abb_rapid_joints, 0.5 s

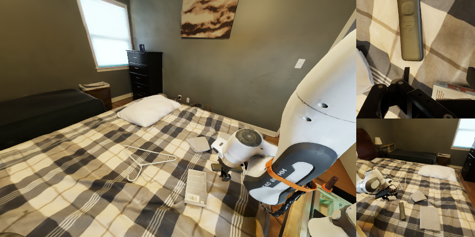R joints 64 30 -42 -158 7 186 -26, 402 38 100, 21 -28 -94, -67 65 -35, 80. Camera 262 488 641, 65 -56 -52, -63 -77 6
MoveAbsJ [64.3,29.8,-42.3,-158.3,7.2,185.8,-26.5], vmax, fine, tool0;
g_MoveTo 80.0;

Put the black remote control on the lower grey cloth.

MoveAbsJ [10.3,15.5,-13.2,-156.4,-4.0,176.3,-48.6], vmax, fine, tool0;
g_MoveTo 79.9;
